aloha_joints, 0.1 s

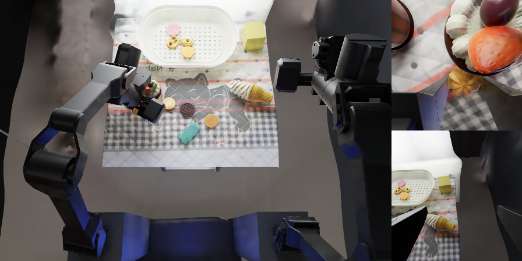R joints -1 70 74 -44 0 0, 357 -261 290, 77 -2 -64, -3 -100 0, 86. L joints -13 113 74 -42 3 17, 375 156 19, 14 -8 -99, -49 -87 0, 37. Camera 27 -4 862, 31 -1 -95, -1 -100 1
[-0.223, 1.968, 1.285, -0.731, 0.052, 0.290, 0.43, -0.025, 1.230, 1.299, -0.765, 0.000, 0.002, 1.00]

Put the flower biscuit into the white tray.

[-0.220, 1.956, 1.287, -0.745, 0.052, 0.287, 0.36, -0.025, 1.230, 1.299, -0.765, 0.000, 0.002, 1.00]
